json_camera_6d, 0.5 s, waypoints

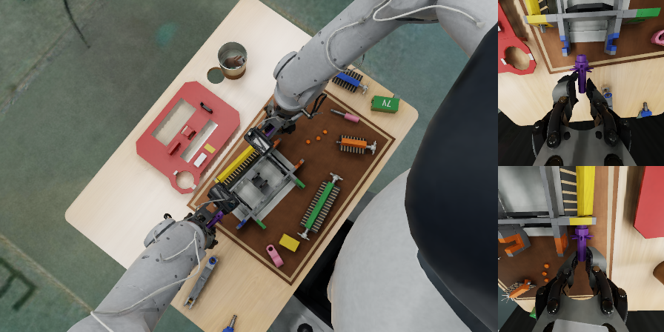R 66 -97 1111, -17 36 92, -71 -69 14, 14. L -100 148 1028, 16 -3 99, 71 70 -9, 13. Camera 1109, 0 -17 -98
{"right": {"position": [0.066, -0.097, 1.111], "rotation": [-0.678, 0.631, -0.378, -0.715, -0.686, 0.139], "gripper": 0.014}, "left": {"position": [-0.100, 0.148, 1.028], "rotation": [0.691, -0.710, -0.133, 0.706, 0.703, -0.087], "gripper": 0.013}}

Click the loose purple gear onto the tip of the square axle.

{"right": {"position": [0.066, -0.097, 1.112], "rotation": [-0.678, 0.631, -0.377, -0.715, -0.685, 0.138], "gripper": 0.000}, "left": {"position": [-0.130, 0.099, 1.037], "rotation": [0.685, -0.723, -0.084, 0.712, 0.690, -0.131], "gripper": 0.000}}
